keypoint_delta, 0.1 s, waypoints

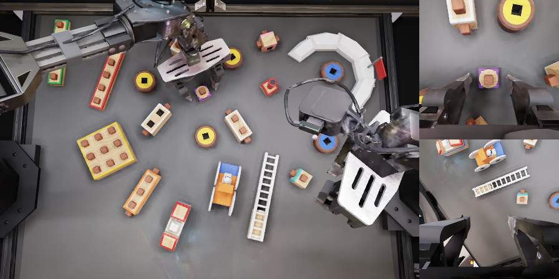R 171 456 -2, -28 94 -20, 56 33 76, 50. L -18 697 216, 11 96 -24, -90 -1 -44, 55. Camera 712, 0 99 14, 100 0 0

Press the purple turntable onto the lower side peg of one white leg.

R500499500497500497503503503 L500500501537500517463500481
